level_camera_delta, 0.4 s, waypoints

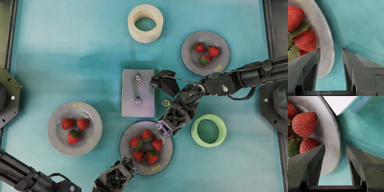R 74 766 77, -39 83 -40, 59 56 58, 26. L -44 770 -33, 39 81 44, -59 59 -55, 26. Camera 793, 1 97 22, 100 -1 0

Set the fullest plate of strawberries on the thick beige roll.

R499519492500501496501 L516492507498501496499
